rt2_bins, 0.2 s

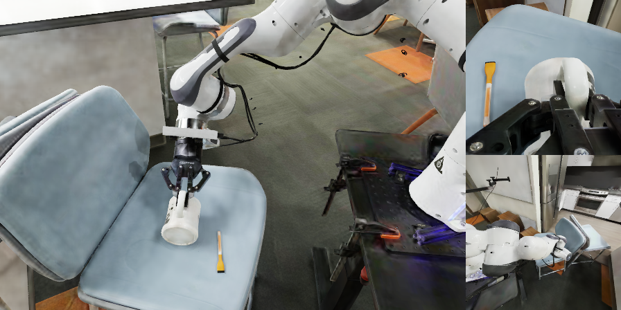R 623 18 104, -2 86 -51, 100 4 4, 18. Camera 480 529 749, 3 -74 -67, -100 -8 4

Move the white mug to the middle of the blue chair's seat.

0 128 128 128 129 128 128 134
